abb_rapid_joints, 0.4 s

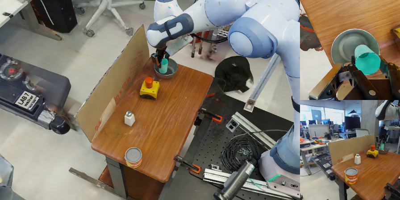R joints -9 38 -13 -100 11 136 -13, 621 -229 85, -2 1 -100, 25 97 1, 50. Camera 233 574 1013, 29 -51 -81, -87 -50 0
MoveAbsJ [-9.0,38.5,-12.6,-99.6,11.0,135.7,-13.0], vmax, fine, tool0;
g_MoveTo 49.5;

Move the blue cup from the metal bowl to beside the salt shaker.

MoveAbsJ [-5.5,27.6,-13.4,-101.0,7.2,127.7,-11.2], vmax, fine, tool0;
g_MoveTo 9.4;
